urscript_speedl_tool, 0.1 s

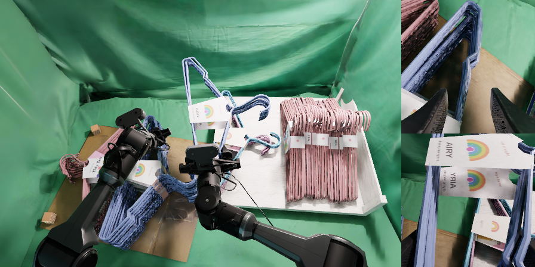R -28 657 368, -2 40 92, 100 -6 5, 78. L -207 673 418, -10 81 58, 91 -15 38, 39. Camera 910, -7 84 54, 100 8 0

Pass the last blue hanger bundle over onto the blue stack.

speedl(in_tool([0.020, -0.104, -0.041, 0.07, 0.16, -0.31]), a=5) # right
rq_move(161) # right
speedl(in_tool([0.067, 0.003, -0.074, -0.07, 0.10, -0.37]), a=5) # left
rq_move(153) # left
